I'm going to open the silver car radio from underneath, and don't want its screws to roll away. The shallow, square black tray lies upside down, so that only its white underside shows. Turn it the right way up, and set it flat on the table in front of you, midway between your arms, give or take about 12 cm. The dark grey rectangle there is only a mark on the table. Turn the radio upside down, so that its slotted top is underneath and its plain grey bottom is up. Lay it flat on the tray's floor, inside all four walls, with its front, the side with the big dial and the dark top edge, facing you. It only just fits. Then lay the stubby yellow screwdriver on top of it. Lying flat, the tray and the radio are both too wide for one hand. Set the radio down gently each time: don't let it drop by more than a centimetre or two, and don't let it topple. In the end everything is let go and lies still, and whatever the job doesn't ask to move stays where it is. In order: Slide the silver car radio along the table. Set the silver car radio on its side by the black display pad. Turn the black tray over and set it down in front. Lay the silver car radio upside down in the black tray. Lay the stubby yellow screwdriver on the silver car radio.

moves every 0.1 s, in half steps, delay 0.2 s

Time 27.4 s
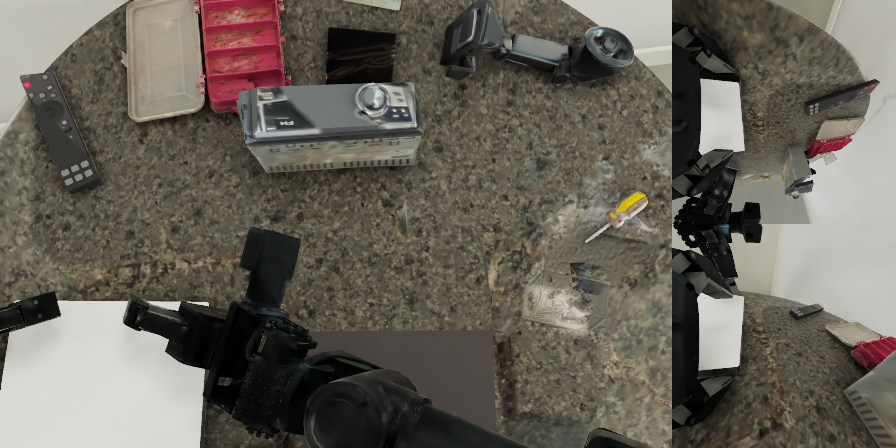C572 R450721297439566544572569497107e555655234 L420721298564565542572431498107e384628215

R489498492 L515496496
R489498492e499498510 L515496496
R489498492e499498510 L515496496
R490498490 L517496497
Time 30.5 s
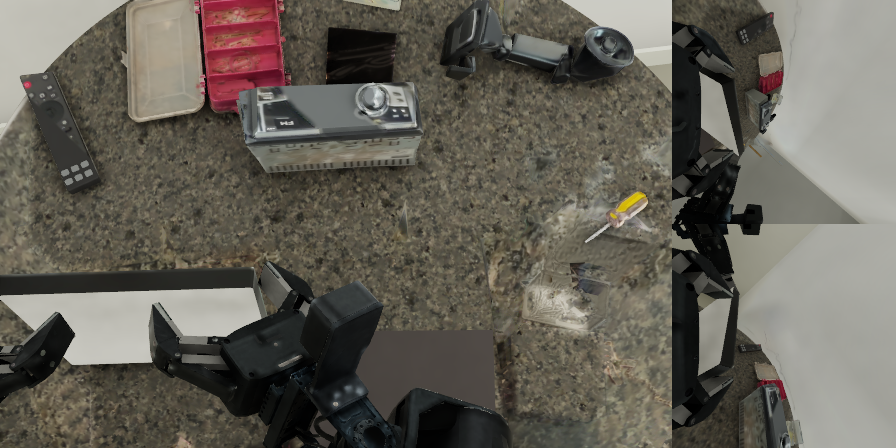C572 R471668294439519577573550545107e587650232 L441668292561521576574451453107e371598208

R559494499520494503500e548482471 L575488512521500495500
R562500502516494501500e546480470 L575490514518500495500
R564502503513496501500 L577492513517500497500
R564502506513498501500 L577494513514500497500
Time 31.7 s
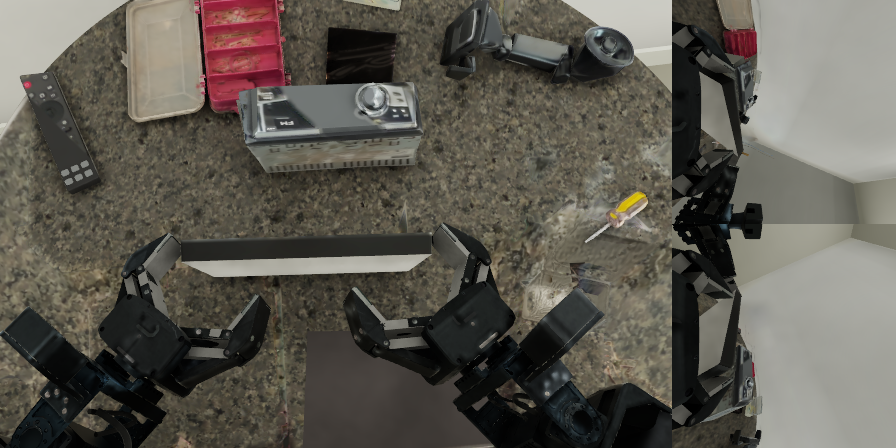C572 R509669301437497577571536560107e610637225 L479669299560498580575467443107e394638198

R511498497 L528498500504502499500
R506496497 L524498501
R506496497504496501500 L523498500
R504496496504496501500 L523496500
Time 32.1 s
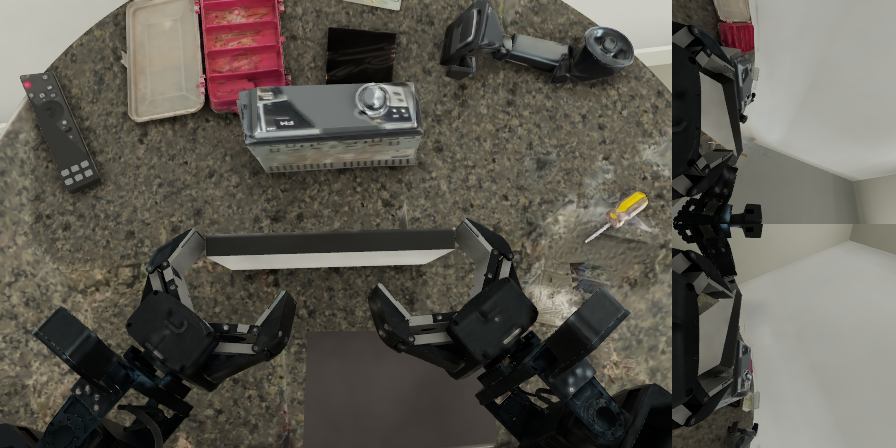C572 R514670302437496578572535560107e611636223 L484669300560496580575468442107e398642199

R504498496 L524498498501502499500
R501496496 L521496498504502499500
R496494496 L515496496
R491494494 L510496496
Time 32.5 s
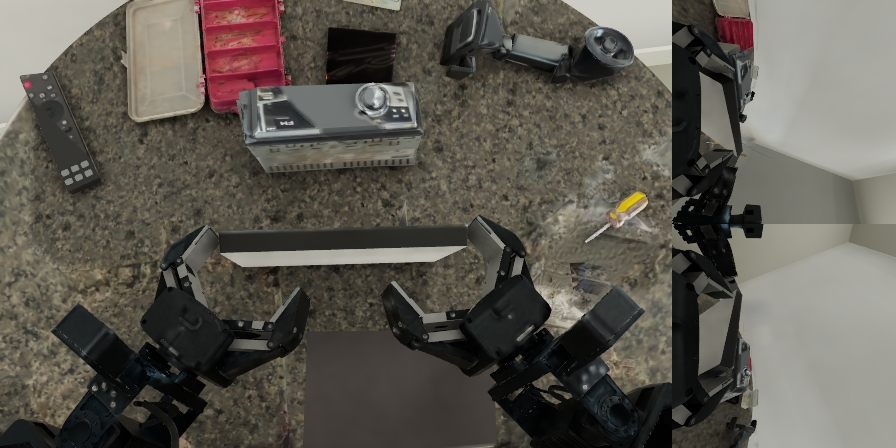C572 R516670302437495577572534561107e612635223 L486669301560495580575468442107e400643199

R490494493 L510496496
R490494493 L510496496
R490494493 L510496496
R490494493 L508496494
R490494493 L510494493
R490494493 L510494493
R490494493 L508494494
R490494493 L508496494
R490494493 L508496494
R490494493 L508496494
R488502486503496503500 L510504487
R488510480 L508512480
R487524468 L508526469
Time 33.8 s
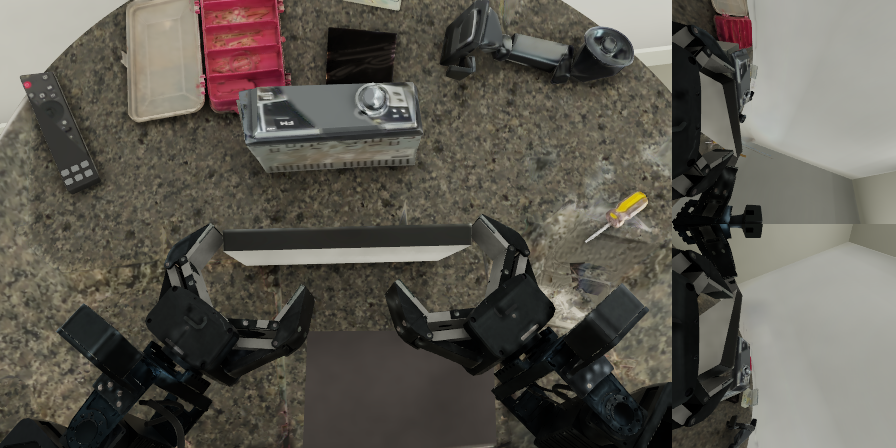C572 R517671302437494577572534561107e612635222 L487669301560494580575469441107e401644199

R485532458 L508534460499500499500
R485540444493494502500 L509542448490500499500
R486550431484494499500 L510550435483502500500
R489552425476494499500e507496467 L512554431476502499500
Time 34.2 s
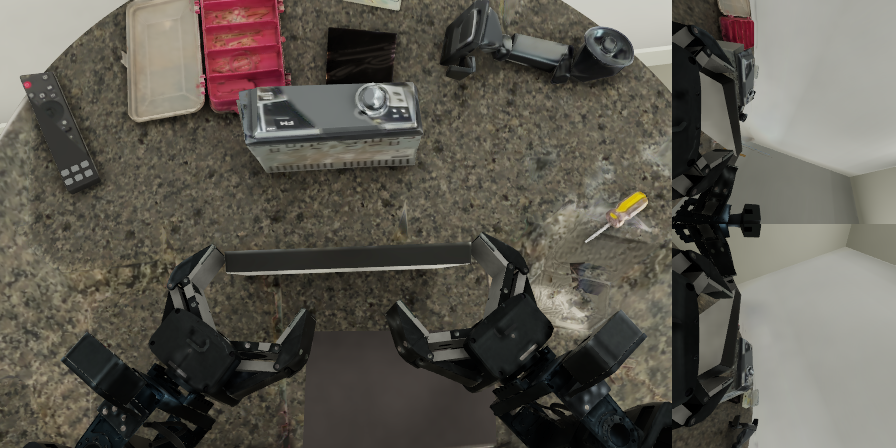C572 R517675297437493577571534561107e611637220 L487674295559493581575468443107e402644195

R483556414469494500500 L508546438473502499500
R488540438466496501500 L513536446467504496500
R488536449462496502500 L511534455463502498500
R487538456462496502500 L511534460463502498500
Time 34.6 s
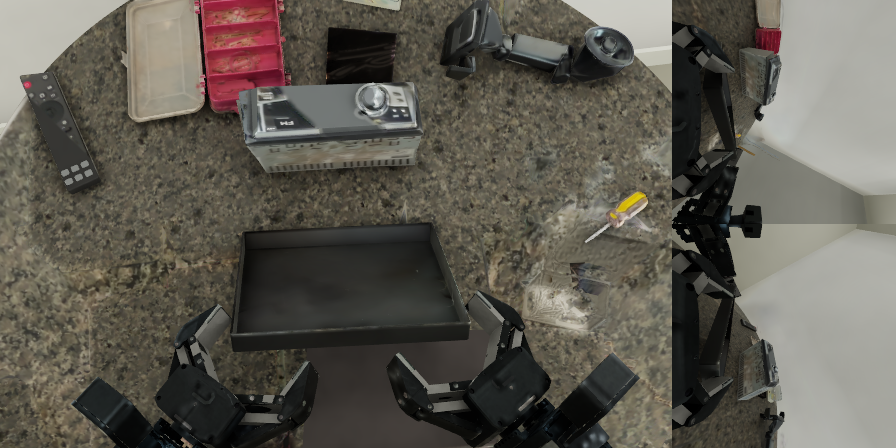C572 R517686286437509577572544554107e613635215 L487685284559510580575457450107e400641191

R487540459462496502500 L512538464462504496500
R488544463462496502500 L511544469462504496500
R485544466463496501500 L511546472465502496500e500498494
R483550472465496502500 L510552479465502496500e507506496
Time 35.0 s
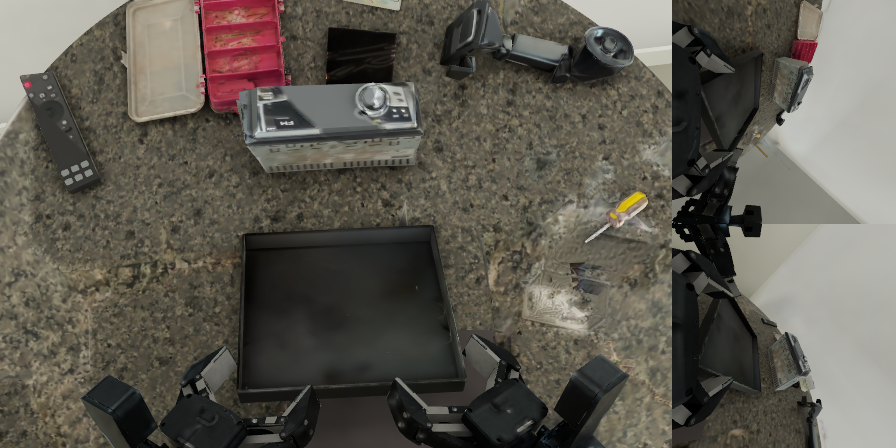C572 R518697279437531571572558539107e616632215 L488695277559532574575444464107e397639190

R483554478463498503500 L510554484463500495500
R483528486480496503500 L507528493479500496500
R483520492486496503500e493508496 L507524498486500497500
R484530490482496505500e490512496 L507534496482500496500
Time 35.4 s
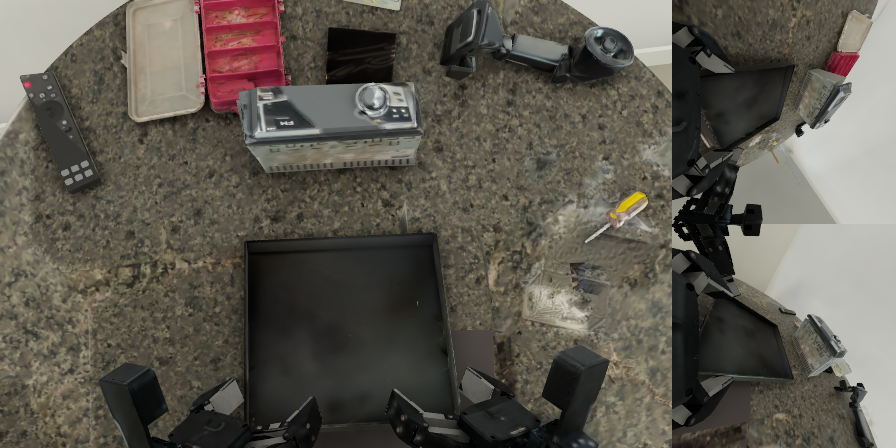C572 R518707275438548562573564524107e616632216 L488706274560547565574437478107e397639191

R486532492480498506500 L508534497480500497500
R483516495489498503500 L508516500489500497500
R482508499494498503500 L509512503493500496500
R482510499493500504500 L508516500491502497500
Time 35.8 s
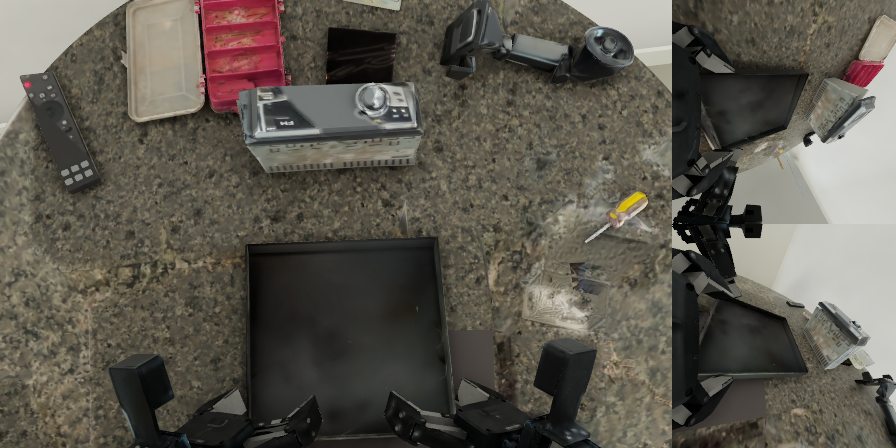C572 R518714274437555555573566517107e615633216 L488713273560555559574434486107e398641193

R482510499493498504500 L511514500491502497500
R482506499493498504500 L510508501494500497500
R482504499494498506500 L511506500496500496500
R480504497496498504500 L513506496496500496500
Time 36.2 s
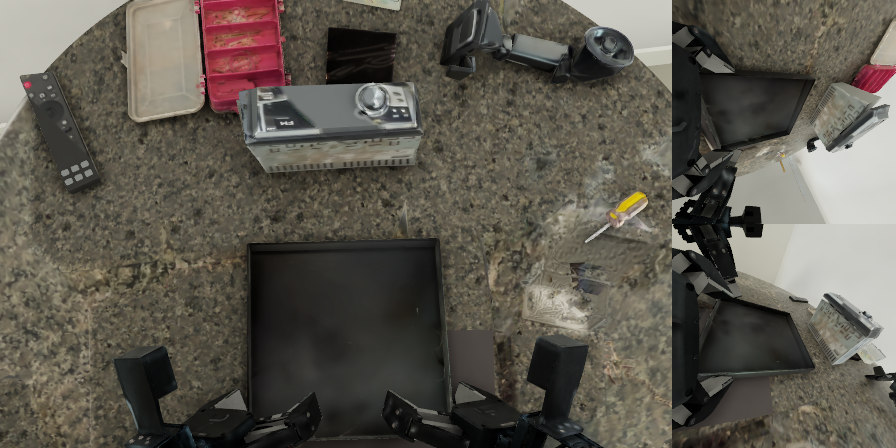C572 R518718274438558553573567513107e614634217 L488717274560557556574434489107e399642194

R480506495496498504500 L513510493494502497500
R479506493496498504500 L513512493494502497500
R477504492496498504500 L513510493494502497500
R477498492496496504500 L514504491
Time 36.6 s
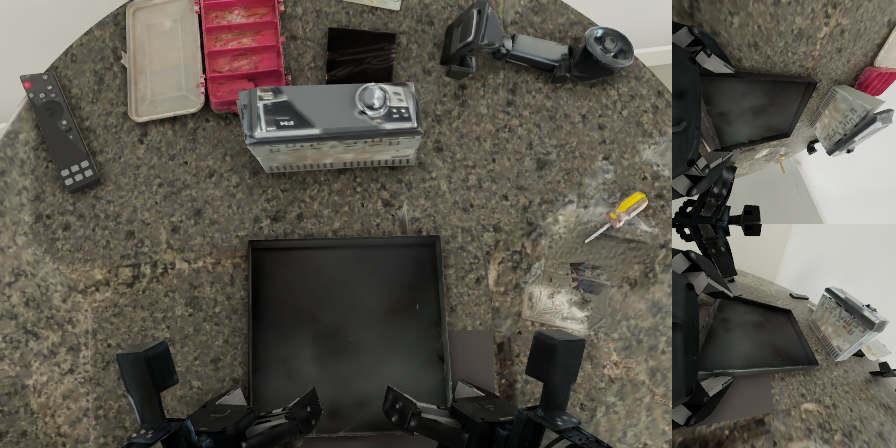C572 R518720275438559552573567511107e613635218 L488719275560558555574433491107e400643195

R480496492499496504500 L513500490
R483494492500498506500 L513498490
R483494492 L513498490
R483494492 L513498490
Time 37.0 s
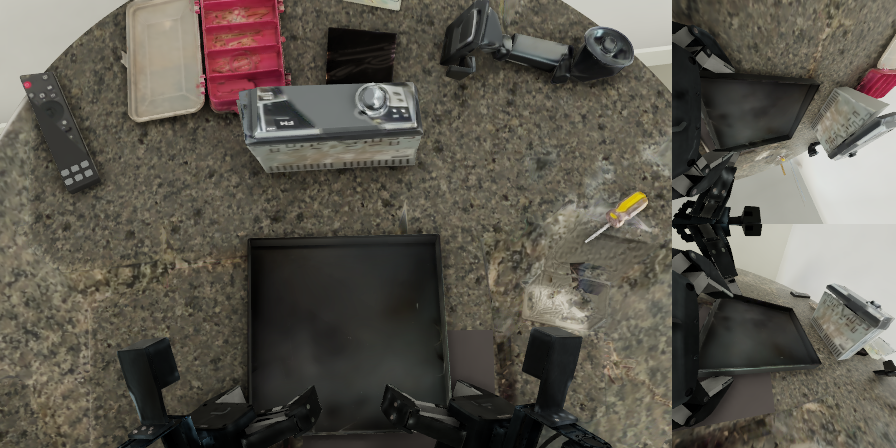C572 R518721275438559551573567511107e613635218 L488720275559559555574433491107e401643195

R481494490 L513498490
R481494490 L513498490
R483494492 L513498490
R483494492 L513498490
R481494490 L513498490
R481494490 L513498490
R481494490 L513498490
R489494492 L506498491497502494500
R496492493499496504500 L500498492497504494500
R511482503497496506500 L482490499497504494500
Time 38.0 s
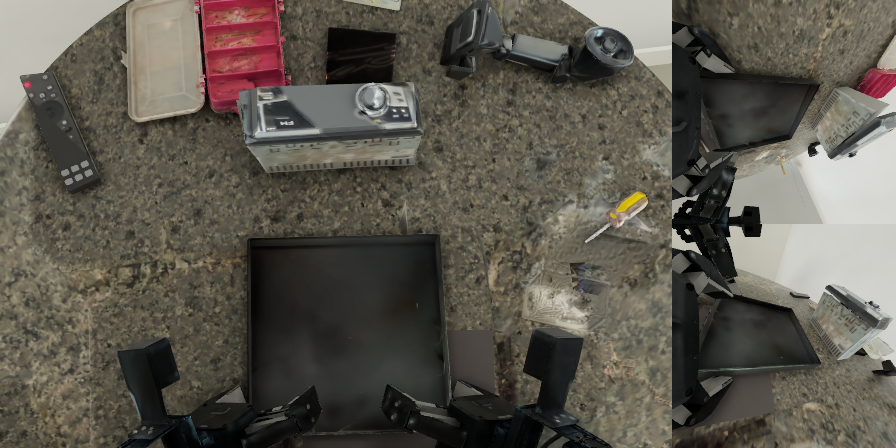C572 R518721275438559551573567511107e613635218 L487720275560559554573433491107e400642196

R526470514 L465482510497504494500
R530450546494500500500 L461458540493502499500
R522434563486500500500 L468438561486500500500
R508416592487500502500 L482418588486500500500
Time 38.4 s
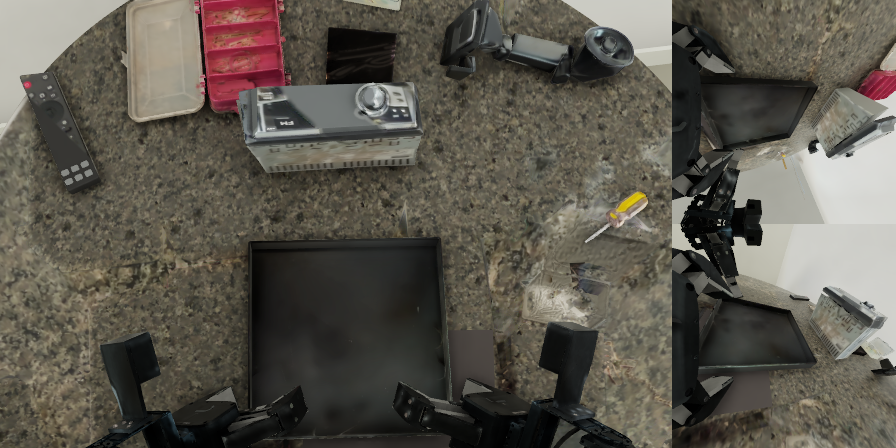C572 R522717276436561547571570508107e617630221 L483717275564560549571430494107e396640199

R502416602489498500500 L485420599484500502500
R494432598 L490434596494500500500
R491448592501500501500 L490454588e515512545
R488464578 L493470574500498500500e520516539
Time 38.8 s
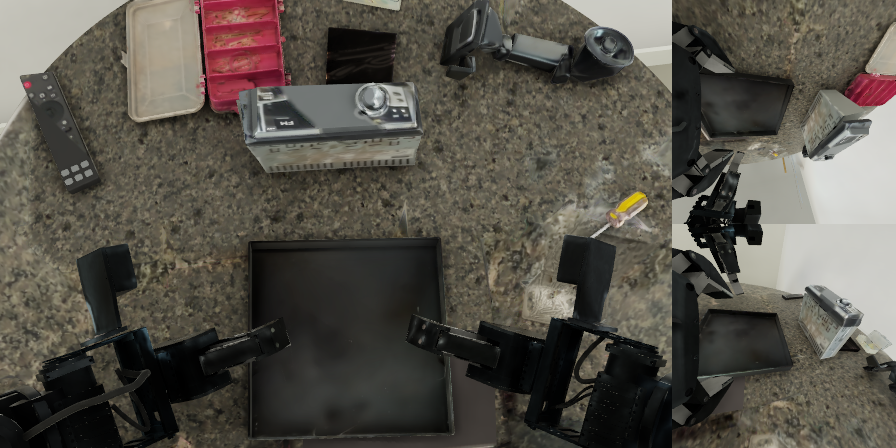C572 R523703293435565540571570501107e619625228 L480703292564564542571429501107e393639209

R490472557e485514519 L495476554
R488474555e482516519 L494478555
R487478560500498500500 L495478559
R486470575 L493472574
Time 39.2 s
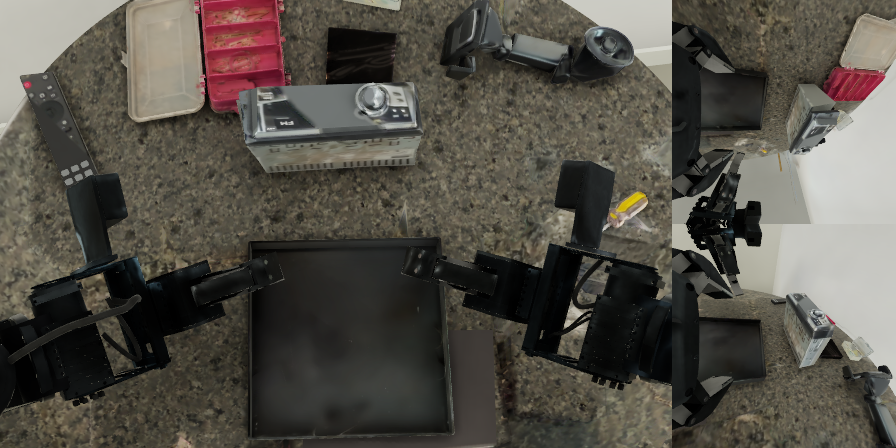C572 R521698304435565540571570501107e617626235 L480698303564565542570429502107e396640217

R491472561 L497478552
R489474554 L497480550501498501500
R489480551 L498482548
R488476555 L495480551
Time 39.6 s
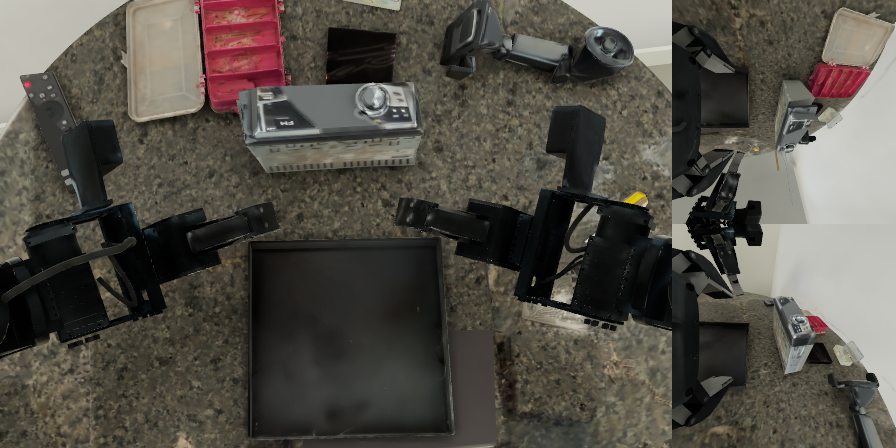C572 R520695315435566539571570501107e613627241 L479695314563565542571429502107e398641225

R491478547 L496484541
R491482536 L498486531
R493488524 L499490521500498500500
R493490518 L497494517
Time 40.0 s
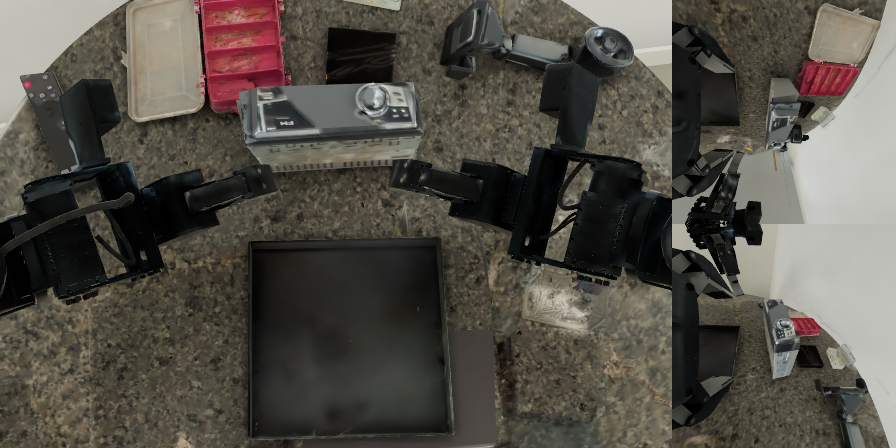C572 R518691324435565539571570501107e610628245 L478691322563565543571429502107e400640231

R495490517 L499494516
R495490517501498501500 L499494516
R495490517 L500494514
R495490517 L500494514
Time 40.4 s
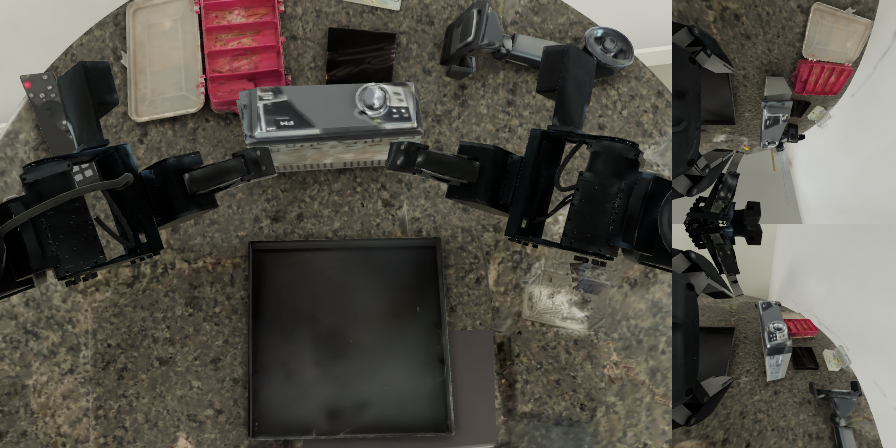C572 R518690327435565539571570502107e608628248 L478690325563565543571430502107e401640233

R493490516 L500494514
R493492513 L497496511
R496494507e492508500 L499498504
R497496503
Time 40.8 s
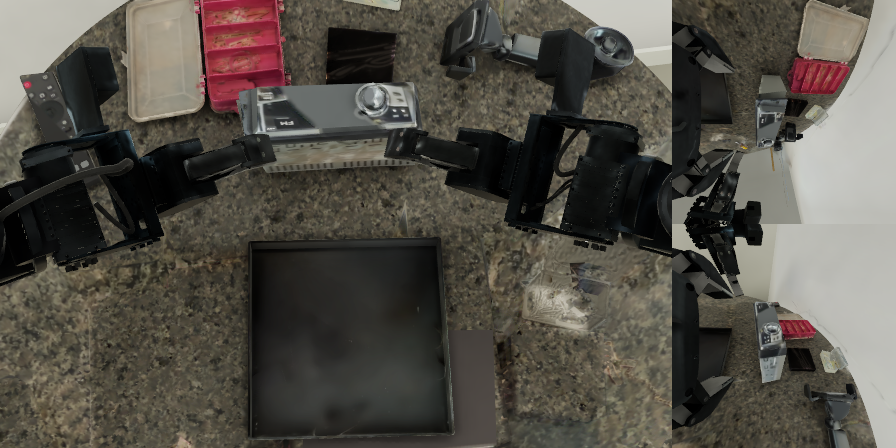C572 R517689329435565539571570502107e607628249 L478689328563565543571430502107e402640235

hold
hold
hold
hold
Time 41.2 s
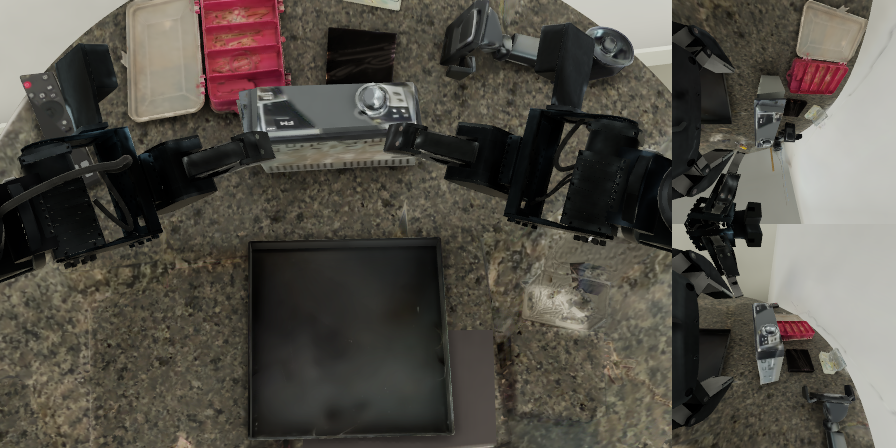C572 R517689330434565539571570503107e606629250 L478689328563565543571430502107e403640237

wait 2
R496506516 L505504518
R491512533 L508510535
R485514553501500499500 L509514556
R483516564 L510518568501498501500
R483514561 L511514563
R481514560501502499500 L514516561
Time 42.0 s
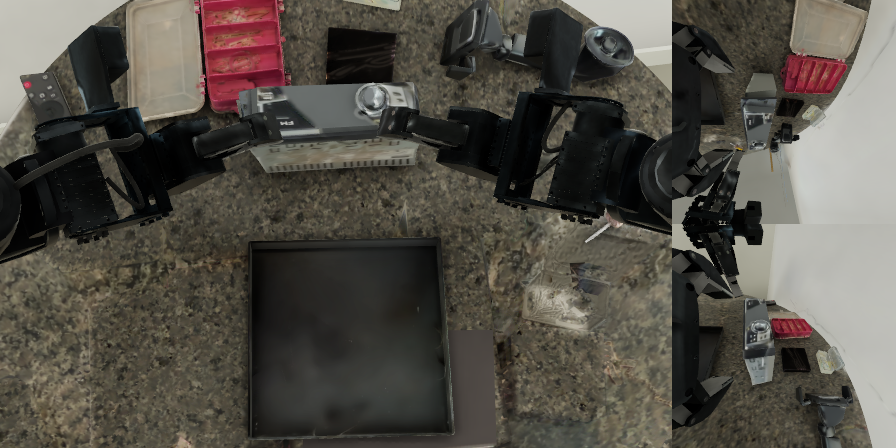C572 R515693338435565539572570502107e600630255 L480692337562565544571430503107e408639244

R481516557 L511516561501500501500
R482510547 L509512551
R484508540 L509510539
R483508531 L510512532
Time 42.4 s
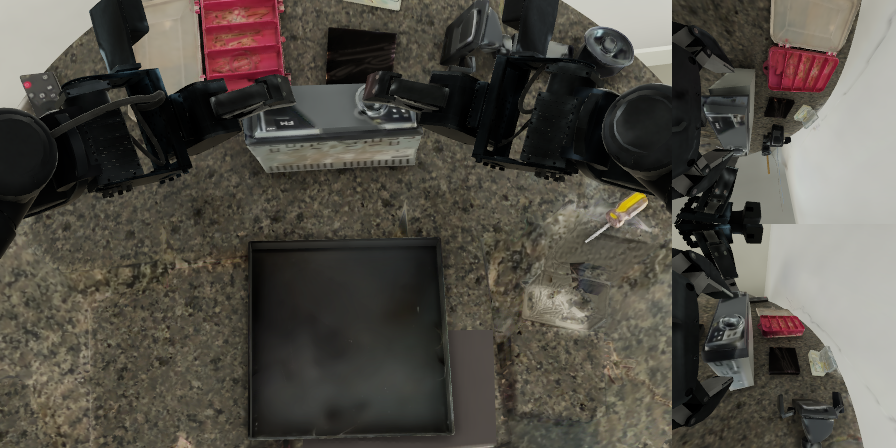C572 R512696349436566540572569502107e590630263 L482696348562565544571430502107e416637253

R482508524 L510510527
R489504514 L504506515
R489498506 L507502507
R484496502 L511500503
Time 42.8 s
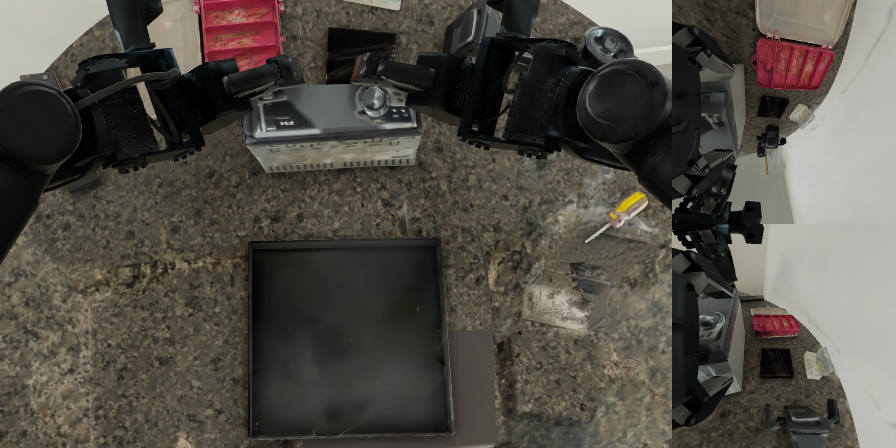C572 R510698354436566540572569502107e584629267 L484697353562565544571430502107e420635258

R483498500 L514498503
R483498500 L514498503
R476496496 L520496500
R472494492 L523496497
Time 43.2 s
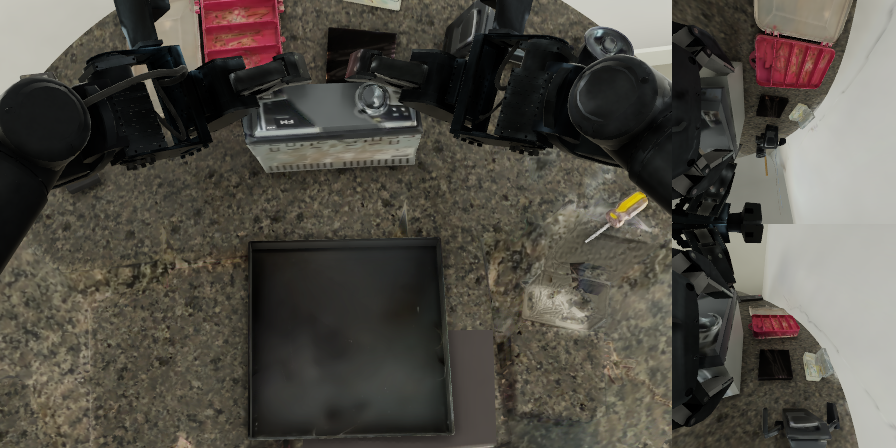C572 R509698355437566541573568501107e583629268 L486698354561565545572431503107e422635259

R470492491 L523494494
R472492489 L523494494
R472492489499496504500 L523494494
R472492489500496506500 L523494494
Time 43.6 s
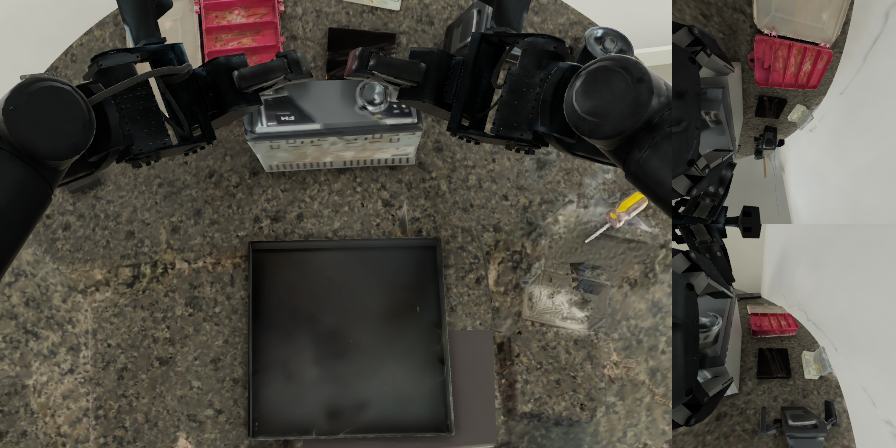C572 R509698355439567542574567501107e583629268 L486698354560566545573432504107e422635259

R472490489500496506500 L523494494
R472490489500494506500 L523494494
R470490488500494506500 L523494494
R470490488500494506500e490510496 L523494494
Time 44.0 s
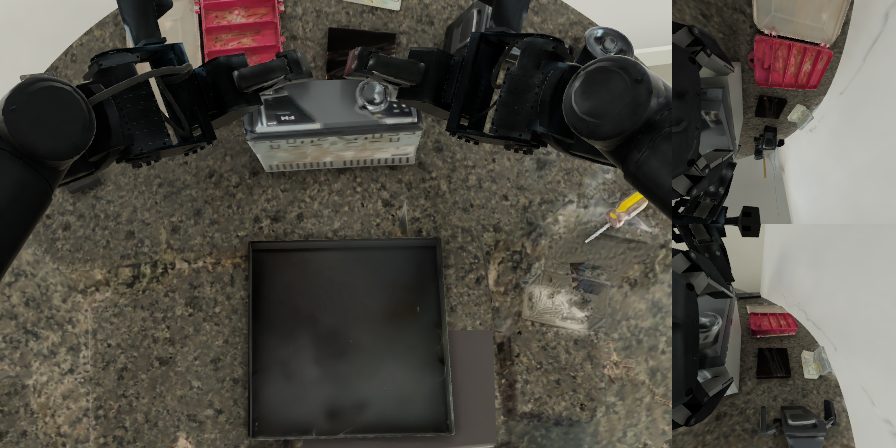C572 R509698355439567542574567501107e583629268 L486698354560566546573432504107e422635259

R472490489500496506500 L523494494
R472490489499498507500 L521494493
R472490489499496507500 L521494493
R472484489499494507500 L521486493
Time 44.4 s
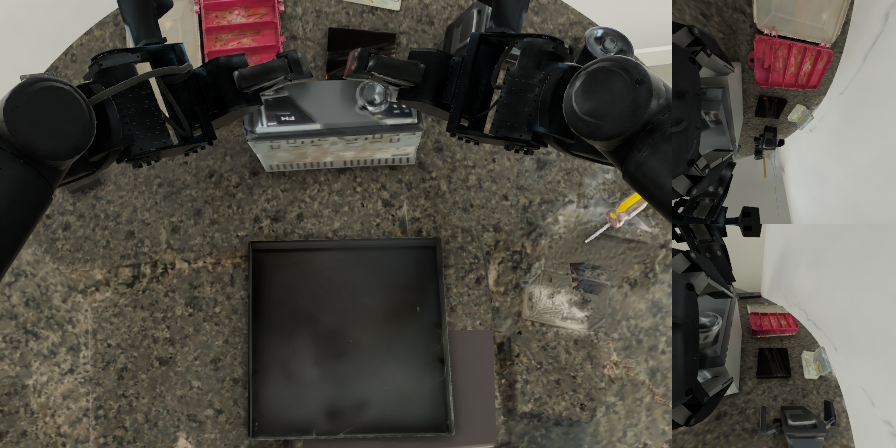C572 R509698355439567542575567501107e582630267 L486698354560566545573432504107e422635259

R469476489499494507500 L524480493
R467454482503496506500 L527456487504502496500
R466432478509496508500 L529434481508502494500
R467428457514496511500 L531430460515504493500
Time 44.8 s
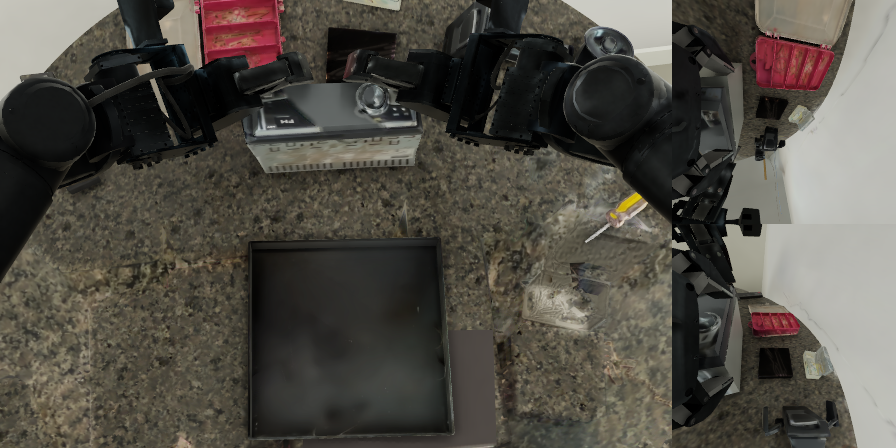C572 R509697354440569542576565501107e585630265 L486696353558567546574433504107e420636256

R471434435516494510500 L533436440518506493500
R470458416514492508500 L537460422515506493500
R472476411513492510500 L540476416513506493500
R472486406510492510500 L541486412511506494500
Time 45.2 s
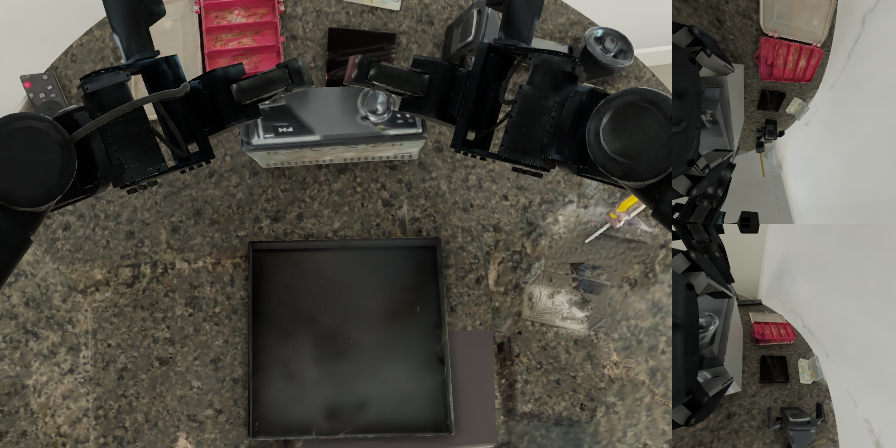C572 R509687346440563549575565508107e594632257 L486686345557562553575433497107e413641246

R472486406510492510500e532524433 L541486412513506493500
R473484404511492508500e529522430 L538484412513506493500e489526422
R473484404510492510500 L537484410511508491500e490522421
R474486403510492510500 L537486410511506491500
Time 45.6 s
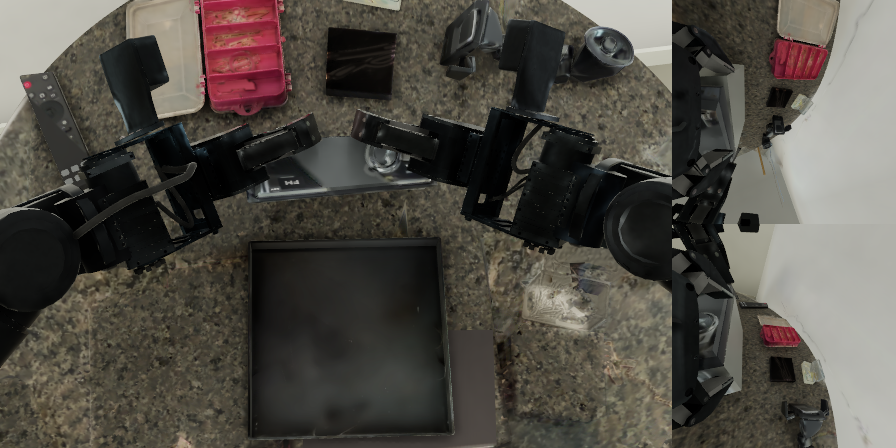C572 R511686332440558555575564514107e603635244 L488686331556558559576435492107e408645232

R475488406510492510500 L535488415511506491500
R473490413507492510500 L536488420510506493500
R471492435502492510500 L532488444506506491500
R469498445500492508500 L530496454503508491500
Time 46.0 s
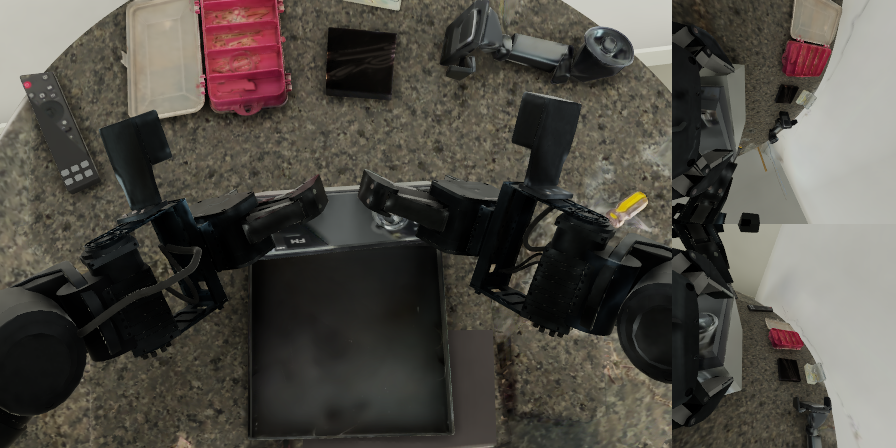C572 R512686319440553559575563520107e609635234 L489686317556553564576436487107e405647219

R468498450502492510500 L529498459504506493500
R468502450502492510500 L528502457501506493500
R468500455500492508500 L529500461501506493500
R468494461500492508500 L528494468501506493500
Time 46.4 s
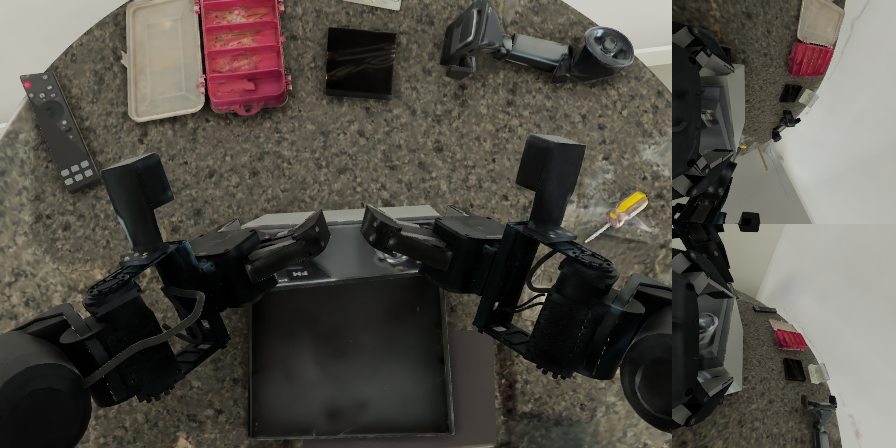C572 R513689313440553560575563521107e610635229 L490689311556552564576436485107e404647213

R468488469500492508500 L528490477501506493500
R467490471499492510500 L528490480503506491500
R467490471502492510500 L527492478503506491500
R467494468502492510500 L527494476501506493500
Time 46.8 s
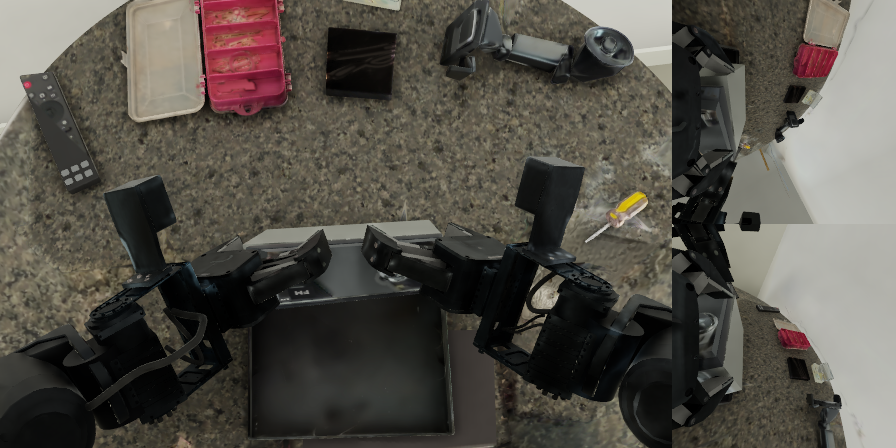C572 R513690310439553560575563521107e611635227 L490690309556551565576436485107e403646210

R468494467499492510500 L527494476501506493500
R470492471499494510500 L528492477501508493500
R470488476500494508500e494510489 L528488483500508492500
R469486481500492508500 L527486487500506492500
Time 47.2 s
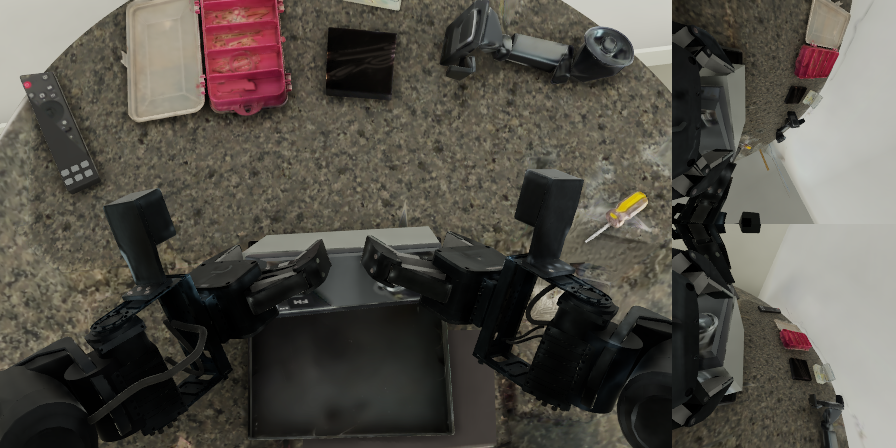C572 R513692308439552560575563522107e611636226 L490692306556551565576436484107e403646209

R466480484499494510500 L525484488501504493500
R464480485499494510500 L524484490501504493500
R466480486499494510500 L525484488501506493500
R466480486500494508500 L527484490501506493500
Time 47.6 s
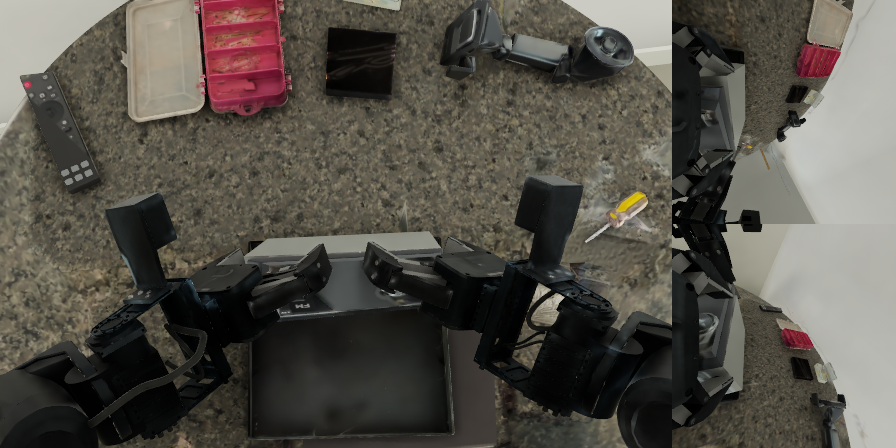C572 R513693307439552559575562522107e611636225 L490692306557551565575436484107e403646209

R466480486502494510500 L527484490501506493500
R466480486502494510500 L527484490501506493500
R467480485499494510500 L527484490501506493500
R467480485499494510500 L527484490501506493500
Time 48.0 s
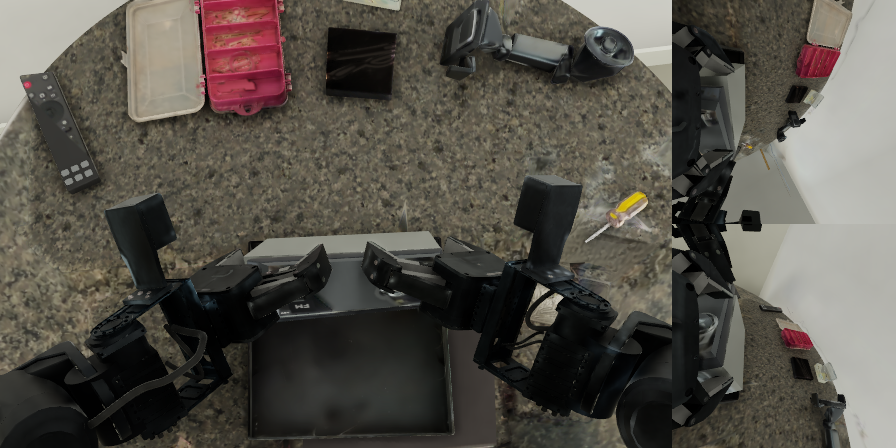C572 R513693307439552560575562522107e611636225 L490692306557551565575436484107e403646209

R467480485499494510500 L527484490500506492500
R467480485500494508500 L527484490500506492500
R469486483500494508500 L527490487500506492500
R470490482502494510500 L525496485501506493500
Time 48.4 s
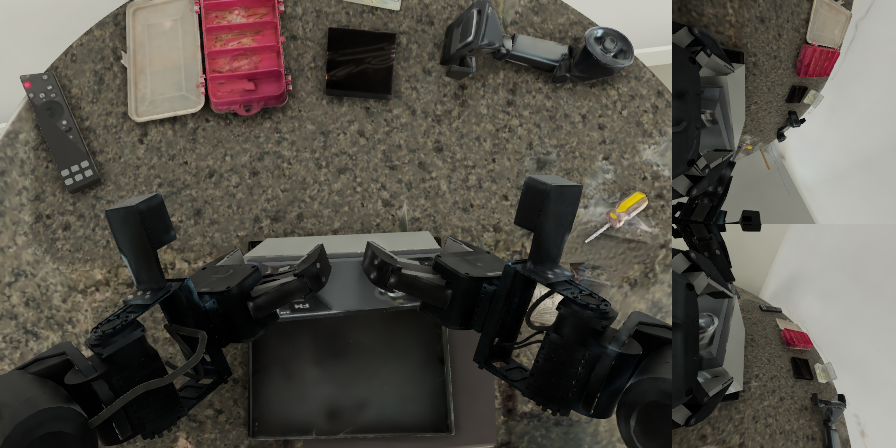C572 R513693307439553560575562522107e611636225 L490692306557551565575436484107e403646208

R471498472500494511500 L525502477500506494500
R473504462499494510500 L528508468498504493500
R472504451497494509500 L526506456498504493500
R474502441499492507500 L527504446498506493500
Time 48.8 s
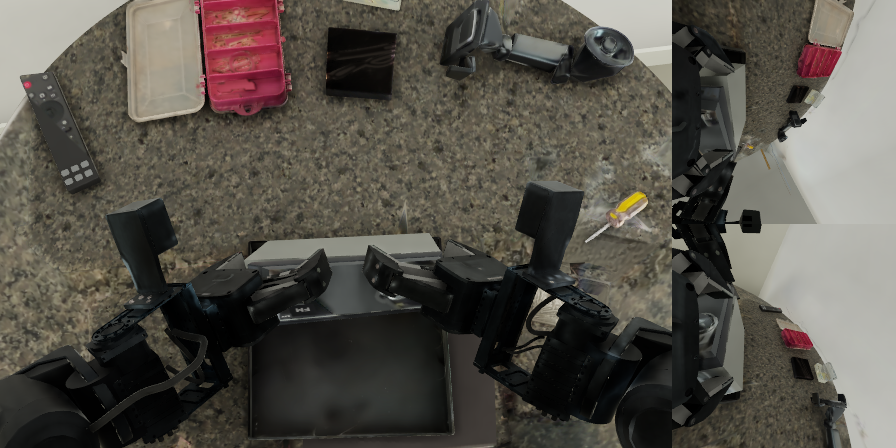C572 R513694305439551560575563522107e611636223 L490694304557551565575436484107e403646207

R474504435499492507500 L526506442501506493500
R473514430497494509500 L525514437500506494500
R472528431497494509500 L523530439497506494500
R472538437496492507500 L522536449497506494500
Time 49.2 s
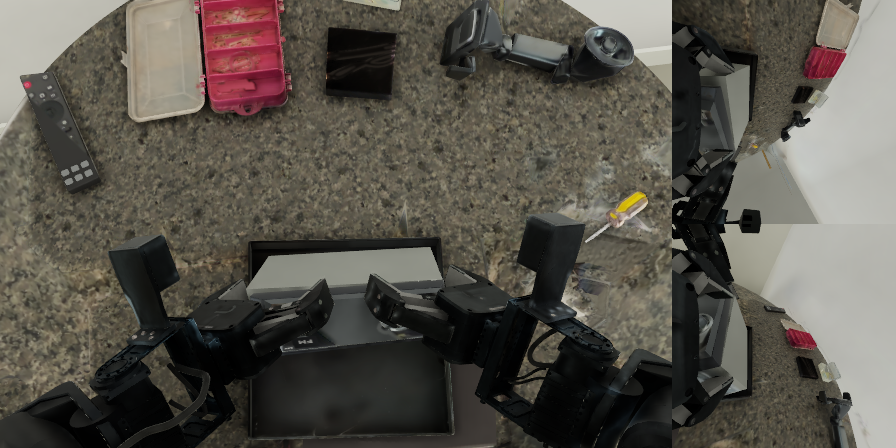C572 R513697299439550561574563523107e612636219 L490697296557550565575436483107e402645202

R467522454497492509500e484516479 L521522467497504494500
R461528451493494510500 L515518484
R467514474497496509500 L525512485501502493500
R471512478499496507500 L528510483501504493500e521510487
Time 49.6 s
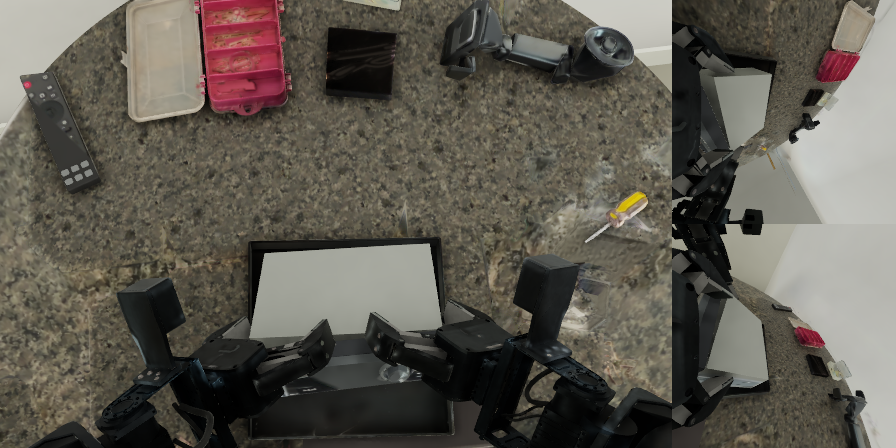C572 R513704292438551559574563523107e611638216 L490704291557551564575436484107e403645198

R470504479497494509500 L528504483498504493500
R469502478499494510500 L524500487500504492500
R469500478499494510500 L524498490501504493500
R469502475497494509500 L522500488501504493500
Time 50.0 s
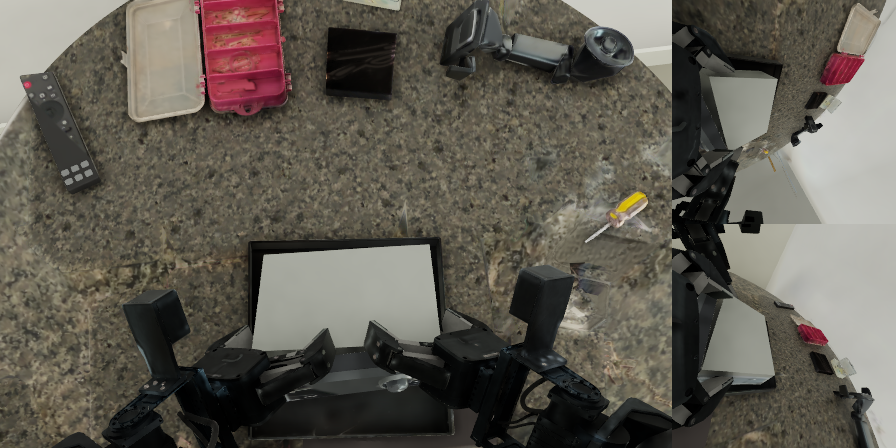C572 R513708291438551560575563523107e609639214 L491708289557551564575436484107e405646197

R471502478499494507500 L524498490501504493500
R471500478499496507500 L522498488500504494500
R470500479499496507500 L525498488500504494500
R469496481499494507500 L525494491501504493500
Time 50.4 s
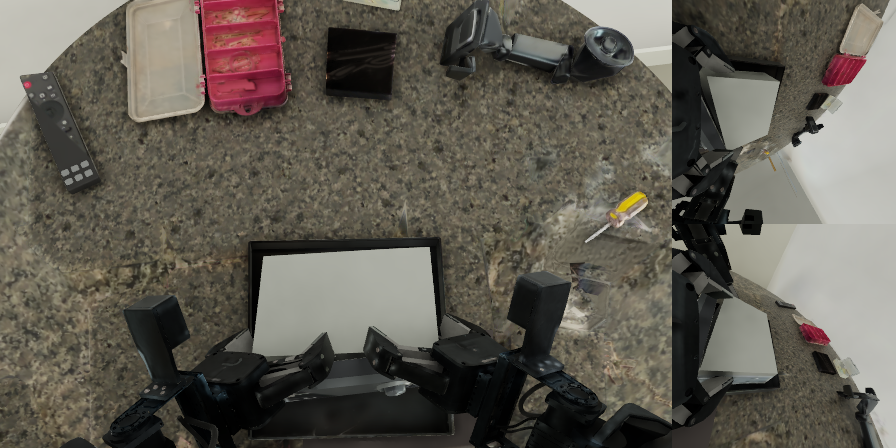C572 R513710290438551560574563523107e608640214 L491710288557551564575436484107e406647196

R470494482497494509500 L524492490498504493500
R470492482497494509500 L522494488498504493500
R471490481497494509500 L522494488500504494500
R471490481497494509500 L522494488500504494500
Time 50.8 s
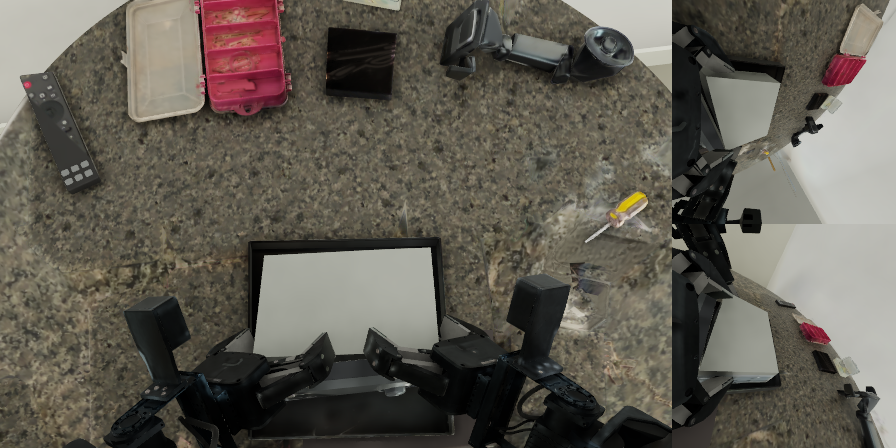C572 R513711290438551560574563523107e608640214 L491710289557550565575436484107e406647196

R471490481499494507500 L522494488499504496500
R471490481499494507500 L522494488497504494500
R471490481499494507500 L522494488497504494500
R471490481497494509500 L521494487500506494500
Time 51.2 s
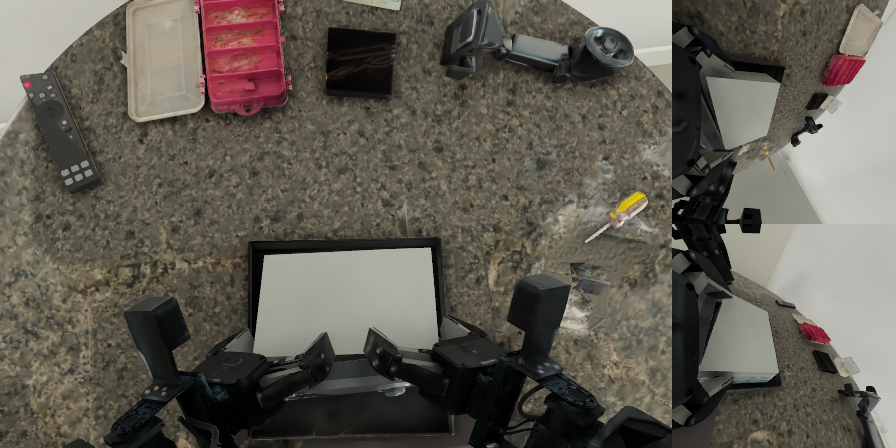C572 R513711290438551560574563523107e608640214 L491710289557550565575436484107e406647196

R471490481497494509500 L522494486500506494500
R471490481499494507500 L522494488500504494500
R471490481499494507500 L522494488499504496500
R471490481499494507500 L522494488497504494500
